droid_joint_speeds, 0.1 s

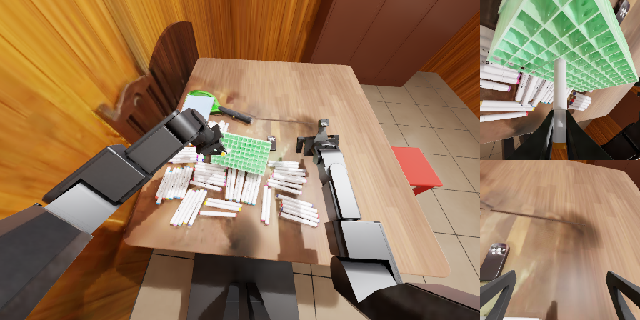R joints -6 8 -1 -86 1 0 34, 612 -277 144, 85 -11 -51, -4 -99 15, 99. L joints 35 -25 -48 95 87 65 -66, 524 84 177, -3 -51 -86, 36 -81 47, 13. Torso joints 20. Base. Camera 220 23 646, 50 0 -87, 0 -100 0

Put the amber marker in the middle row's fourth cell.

[0.00, 0.00, 0.00, 0.00, 0.00, 0.00, 0.00, 0.01, 0.00, 0.06, 0.00, -0.18, 0.00, -0.12, 0.01, 1.00, 0.000, 0.000, 0.000, 0.00]
